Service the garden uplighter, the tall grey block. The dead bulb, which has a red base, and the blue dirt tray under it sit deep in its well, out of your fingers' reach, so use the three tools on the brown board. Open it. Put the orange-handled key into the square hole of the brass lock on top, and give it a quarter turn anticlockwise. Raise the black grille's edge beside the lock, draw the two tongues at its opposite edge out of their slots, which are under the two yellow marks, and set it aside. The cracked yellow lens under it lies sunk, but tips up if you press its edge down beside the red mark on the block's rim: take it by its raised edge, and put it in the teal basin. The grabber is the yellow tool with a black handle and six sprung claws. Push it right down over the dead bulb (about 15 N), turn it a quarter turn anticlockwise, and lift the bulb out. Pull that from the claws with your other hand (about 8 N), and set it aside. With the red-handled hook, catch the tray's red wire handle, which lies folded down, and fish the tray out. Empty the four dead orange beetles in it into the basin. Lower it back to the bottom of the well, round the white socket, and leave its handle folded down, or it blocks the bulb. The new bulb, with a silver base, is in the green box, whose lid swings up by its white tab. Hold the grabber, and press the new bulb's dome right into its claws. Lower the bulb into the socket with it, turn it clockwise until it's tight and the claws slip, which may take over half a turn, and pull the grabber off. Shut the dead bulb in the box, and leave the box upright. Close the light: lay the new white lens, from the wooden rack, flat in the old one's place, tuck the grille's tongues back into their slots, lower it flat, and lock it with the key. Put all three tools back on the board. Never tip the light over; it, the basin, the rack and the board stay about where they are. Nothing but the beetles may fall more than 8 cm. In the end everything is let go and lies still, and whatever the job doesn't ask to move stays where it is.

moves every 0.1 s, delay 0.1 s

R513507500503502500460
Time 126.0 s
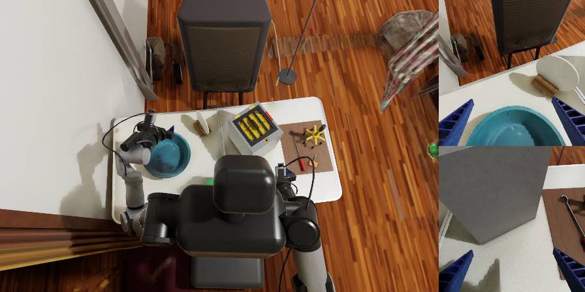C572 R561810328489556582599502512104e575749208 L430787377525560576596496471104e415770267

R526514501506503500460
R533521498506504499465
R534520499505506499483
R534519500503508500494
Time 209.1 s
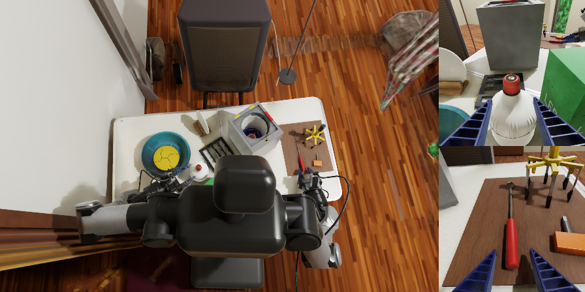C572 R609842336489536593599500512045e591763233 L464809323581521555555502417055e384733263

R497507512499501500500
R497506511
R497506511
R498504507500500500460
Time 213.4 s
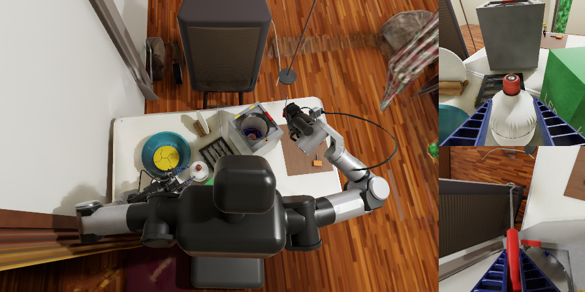C572 R569763381494572569524568431016e622726289 L464809323581521555555502417055e384733263

R482475502491510510490
R483474503491511510490
R482475501491512510490
R482476500491511510490
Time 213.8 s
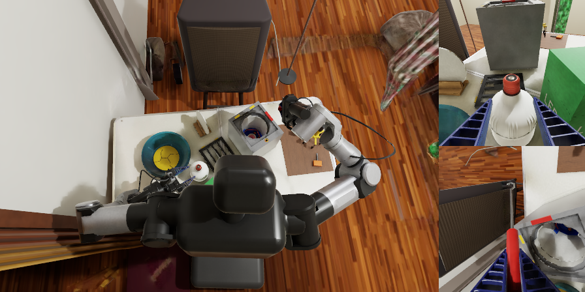C572 R561753381493580560501560420016e615723302 L464809323581521555555502417055e384733263

R482477499491511510490
R482477499491512510490
R482477498490511509490e488471516
R482478497490511509490e490468512
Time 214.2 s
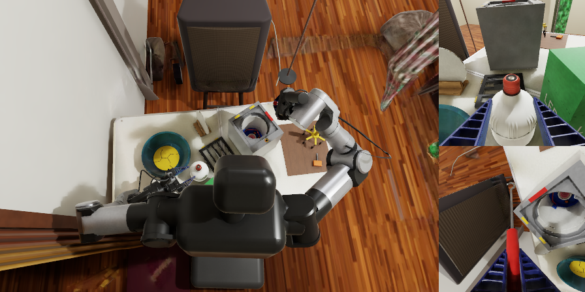C572 R552743380489587548475544414016e607717313 L464809323581521555555502417055e384733263

R486479499491512508490
R484482497490511508490
R484485497490512509490
R486488497490512509490e493479504
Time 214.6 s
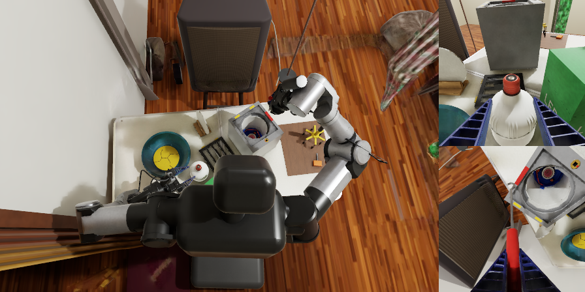C572 R547736379486591539457530415016e603709318 L464809323581521555555502417055e384733263

R488493497490511508490e498478500
R493496499491512507490
R495499499494507505490
R497503500496503503490
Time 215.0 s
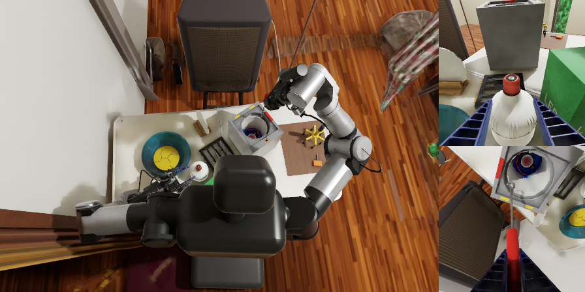C572 R543733378480593529441512420016e601702319 L464809323581521555555502417055e384733263

R498505500497503502490e505490495
R498506499497504502490e507488494
R501506500497504502490
R498506500497503502490
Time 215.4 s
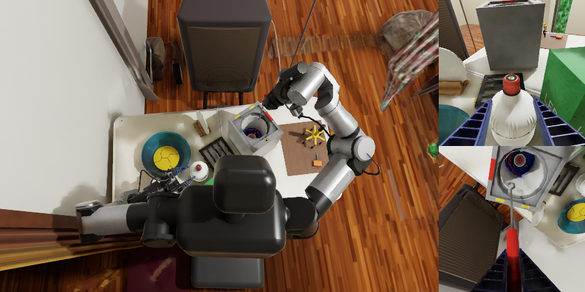C572 R542735378477594526437506423016e602700318 L464809323581521555555502417055e384733263

R499506500497503502490
R499504500e502494497
Re502493497
hold
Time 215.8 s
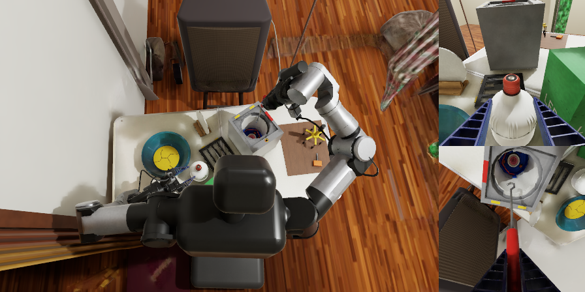C572 R541737378476594523434502425016e602700317 L464809323581521555555502417055e384733263

hold
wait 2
R500514501
R501529502
R502534499499499499490
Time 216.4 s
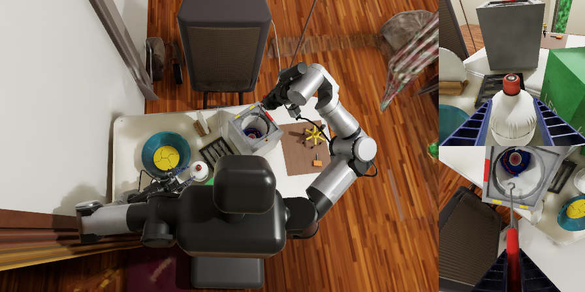C572 R541742379476594524434502425016e604701316 L464809323581521555555502417055e384733263

R502534499
R501535500
R502534500500499499490
R501533500
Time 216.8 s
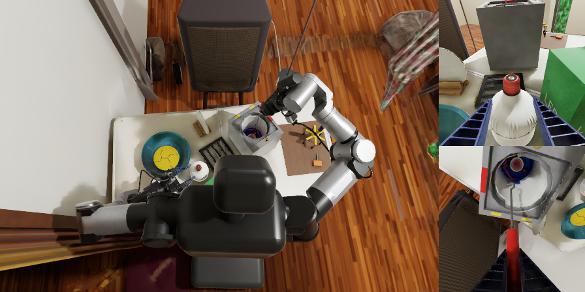C572 R542754379476594524435503424016e606707315 L464809323581521555555502417055e384733263

R501535500
R501533498499498500490
R500533498
R500536500
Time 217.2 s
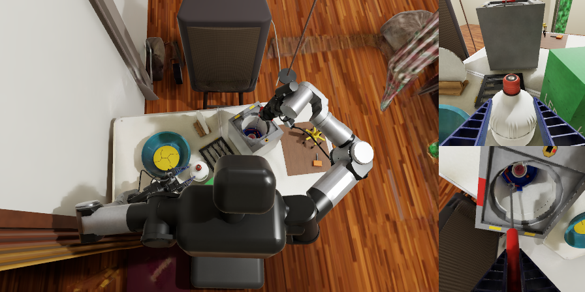C572 R543767380476594524436504423016e607713314 L464809323581521555555502417055e384733263

R500534498499499499490
R500528498
R500524500
R501521499
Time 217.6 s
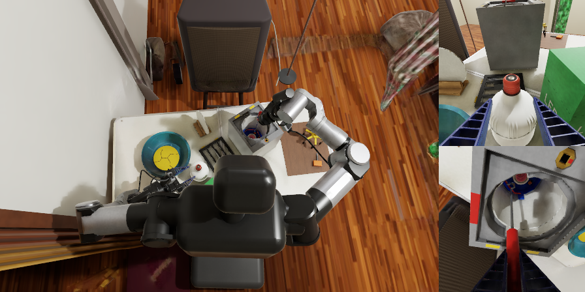C572 R543779380476594524437504423016e607718313 L464809323581521555555502417055e384733263

R501518499
R502510502e498510499
R504504505e498508500
R505500507
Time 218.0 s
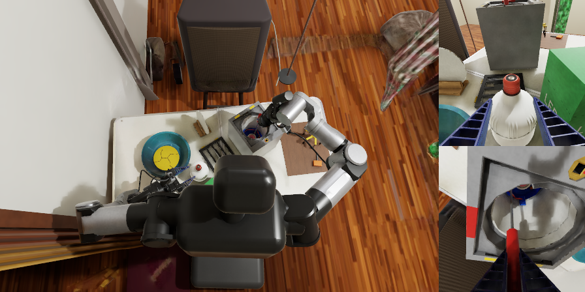C572 R544784381476594524437504422016e607721313 L464809323581521555555502417055e384733263

R505501507
R502494503
R499486500
R497483498
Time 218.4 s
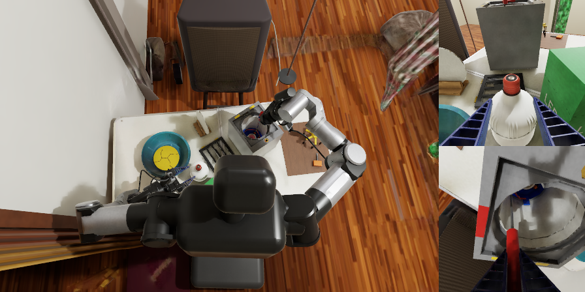C572 R545782383476594523437503423016e607721313 L464809323581521555555502417055e384733263

R496484495
R494486492
R492488491
R491490489
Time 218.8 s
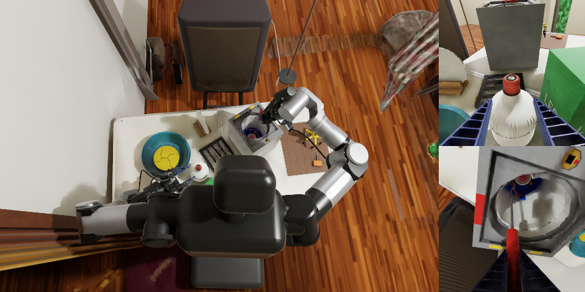C572 R543777381476594523437503423016e607719313 L464809323581521555555502417055e384733263

R491492488
R491494487
R491495487
R494489492
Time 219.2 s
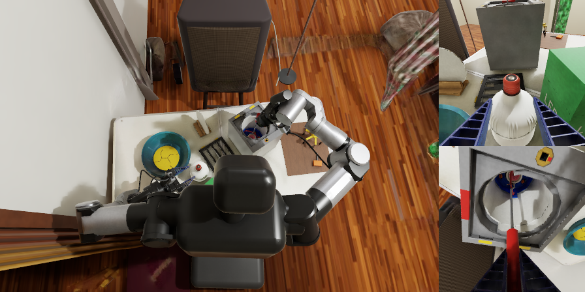C572 R540774376476594523437503423016e607717313 L464809323581521555555502417055e384733263

R497483497
R498474500
R499470500
R499464501
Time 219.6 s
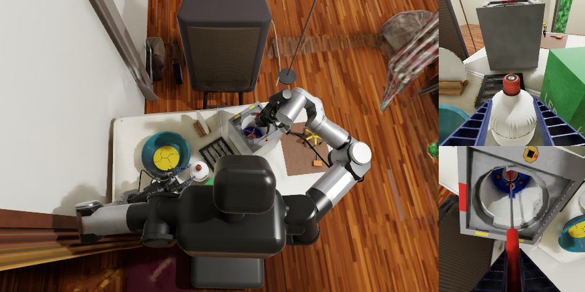C572 R538767374476594523437503422016e607714314 L464809323581521555555502417055e384733263

R499462501
R499461502e494488505
R500461501e493487505
R497461500
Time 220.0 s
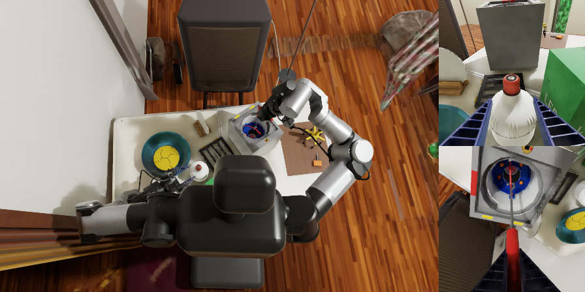C572 R538752374477595523437503422016e605708316 L464809323581521555555502417055e384733263

R497461501
R497462500
R498462500
R498461500e493471499
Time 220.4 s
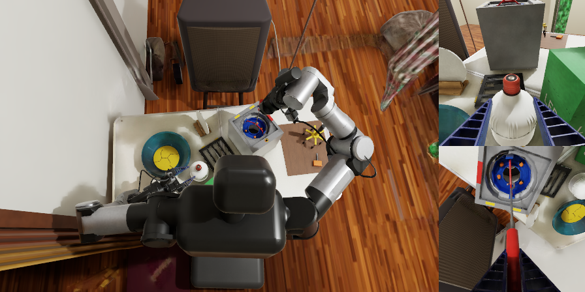C572 R538737374477594523437503423016e601700318 L464809323581521555555502417055e384733263

R498461500e493469497
R500462502
R500463500
R498478500
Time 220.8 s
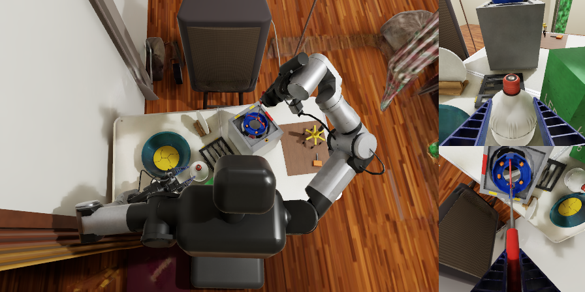C572 R538719374477594523437503423016e598690318 L464809323581521555555502417055e384733263

R498493500e500492497
Re502496497
hold
hold
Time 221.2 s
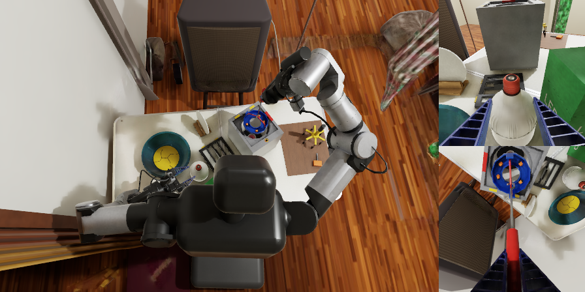C572 R537717374476594523437503423016e596687318 L464809323581521555555502417055e384733263

hold
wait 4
L501490504507502503500
L503480509515504506500
L504476512517505507500
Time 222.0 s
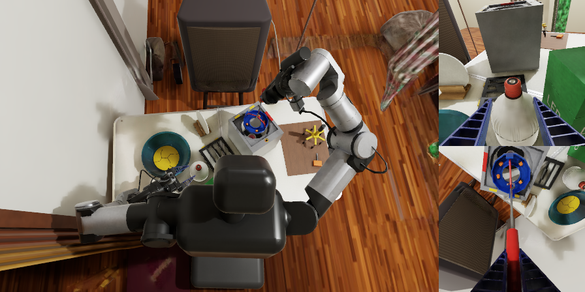C572 R537717374476594523437503423016e596686318 L464807324582520554553511416055e384732263

Re504490493 L504477512517504507500
Re505488492 L504480513517504508500
R502500501 L505482513516504508500
L506483514517504508500
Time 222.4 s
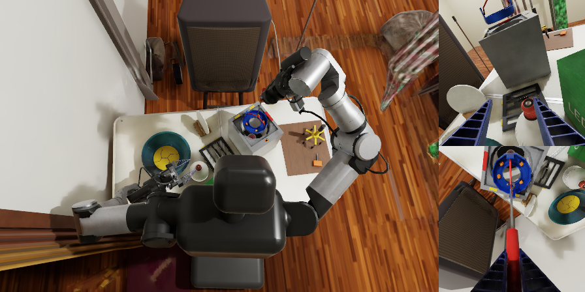C572 R537717374476594524437504422016e597684316 L466798330583514554546537419055e383731263

L506484515517504508500
L507486517517504507500
Re503492494 L507487518517504507500
Re503491493 L506489519517503508500
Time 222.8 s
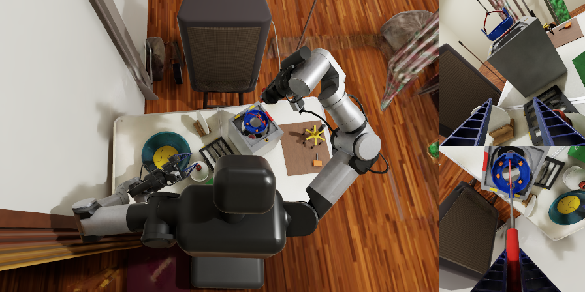C572 R537717374476594523437503422016e597683316 L469792336585509551536561430055e384732265

R503500501 L506489520517503508500
R489501497501496502490 L507490520517504508500
R477501494502493505490 L507491521517503508500
R472503491502492506490 L507492521517503508500
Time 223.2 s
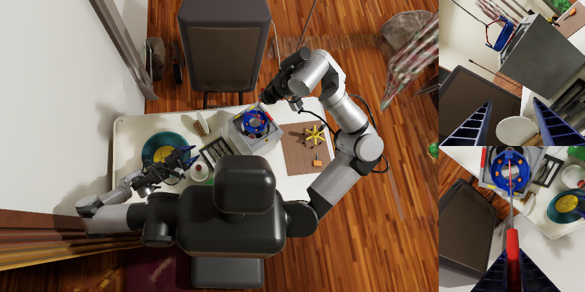C572 R532717373472593524441503420016e598682315 L473787345587505549523583449055e386736268

R472503491502492506490 L507492521517503508500
R472503491502492505490 L507492522517503508500
R472503491502492505490 L507492522517503507500
R474502492501492505490 L506493520516503507500
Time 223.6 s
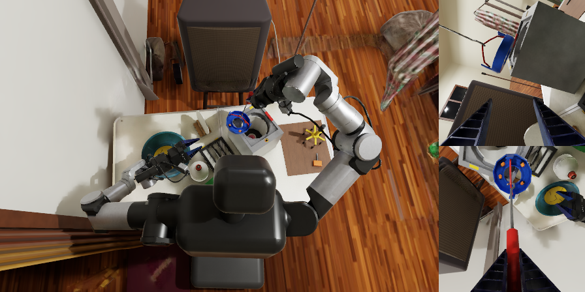C572 R522718371463590524449502414016e598684316 L476784352589503546513594468055e388740273

R479502493501493504490 L505494517513503506500
R483502494501495504490 L505494514511502504500
R490502496500497502490 L503497507506501502500
R491501497500498501490 L502498505504501502500
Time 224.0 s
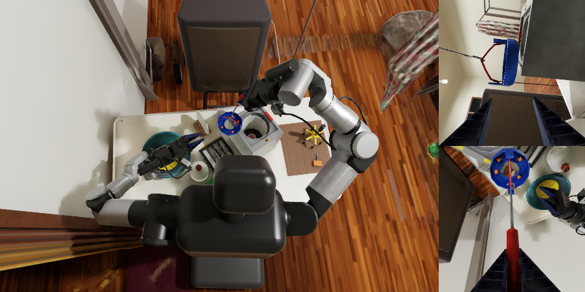C572 R514718369456587522457501410016e597686317 L479782358590501543506599486055e390744278

R491501497500498502490 L502498507506501503500
R491500497501497502490 L502497507506501502500
R492501498501497502490 L501498505504501502500
R493501498 L501498505504501502500
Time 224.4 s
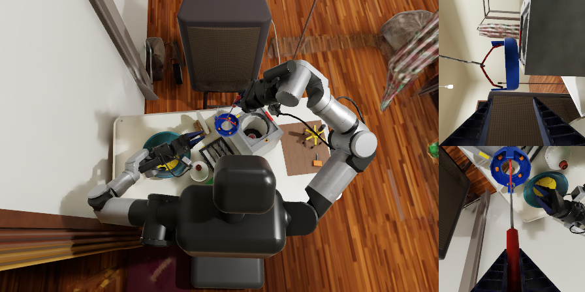C572 R511718368453586522460501409016e596686318 L480781360591500541503600493055e391745279

R494502498500499501490 L502498505504501501500e504506500
R493501498500498501490 L502499504504501501500e504507499
R493501498 L500499505503500501500
R496500499 L500499503
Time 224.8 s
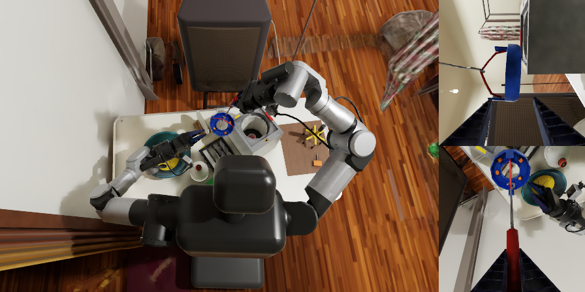C572 R508718367452585521461501408016e596687318 L481780362592500540501600498055e392747280

hold
hold
hold
hold
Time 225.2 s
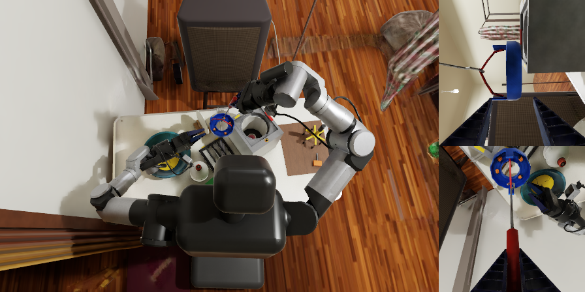C572 R508718367452585521462501408016e595687319 L481780363591500540501600499055e392747280

hold
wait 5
L509501504501500501500
L517501508
L518500506501502500500
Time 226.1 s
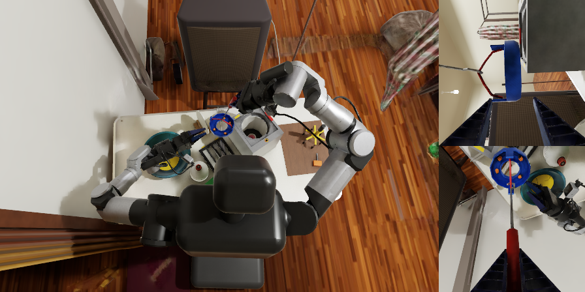C572 R508718367452585521462501408016e595687319 L483780364591500541500600500055e393747281

L514501505
L511502506
L510501504
L506501502
